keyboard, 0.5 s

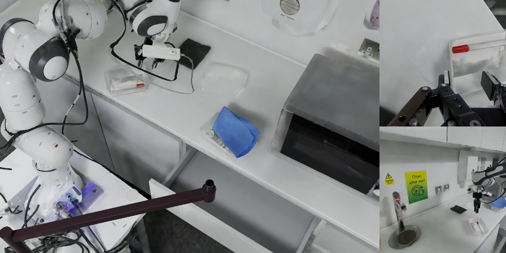R -166 1173 1094, -30 95 -2, -94 -30 -14, 48. Camera 1278, 0 82 57, 100 0 0

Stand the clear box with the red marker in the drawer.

> a3 f8 w7 q4 x1
